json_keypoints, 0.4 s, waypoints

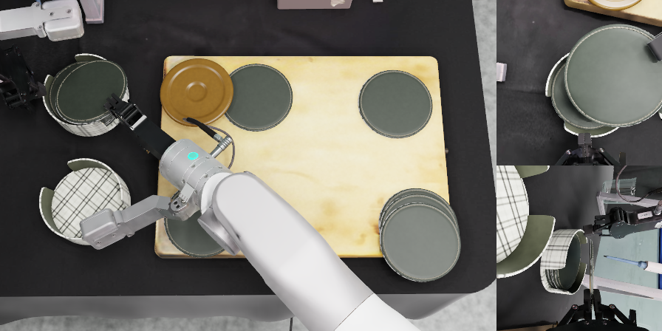R 472 3 83, 62 71 -34, 23 26 94, 4. L 512 128 44, 7 -25 -97, -96 -27 0, 0. Camera 157 -201 873, 29 3 -96, 3 -100 -2
{"right": {"points": [398.2, -81.7, 124.8, 469.8, 0.0, 72.4, 475.2, 6.0, 94.5]}, "left": {"points": [504.0, 157.2, 159.9, 502.5, 124.8, 44.0, 521.7, 130.2, 43.9]}}

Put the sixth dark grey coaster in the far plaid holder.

{"right": {"points": [408.7, -72.5, 122.2, 478.5, 11.6, 71.6, 482.9, 16.8, 90.4]}, "left": {"points": [503.9, 157.3, 159.8, 502.4, 124.9, 43.8, 521.7, 130.2, 43.8]}}
